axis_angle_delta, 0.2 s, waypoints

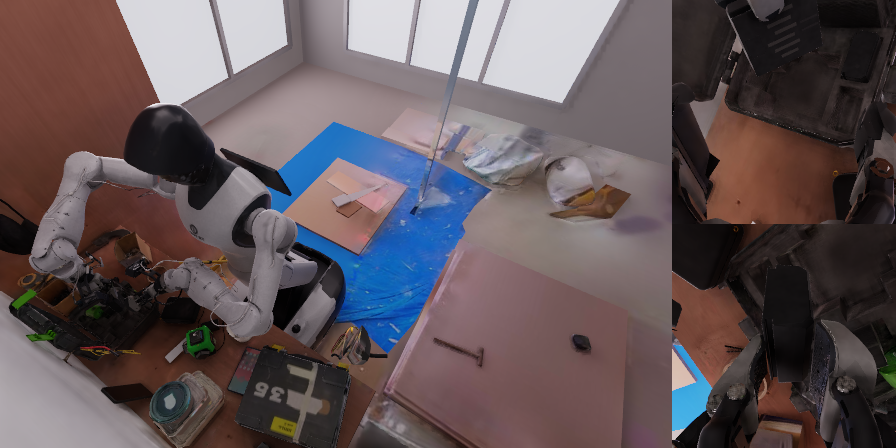R 420 -233 184, -7 37 -92, 86 -45 -24, 28. L 368 -160 180, 60 -66 -44, -78 -39 -48, 91. Camera 473 769 1278, -55 -34 -76, -53 85 0

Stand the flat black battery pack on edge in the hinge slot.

right position: 1.3 -0.7 0.0; rotation: -0.63 -0.26 0.74 13.6; gripper: 0.0
left position: 0.3 5.1 0.4; rotation: 0.69 0.31 -0.65 8.4; gripper: 9.2
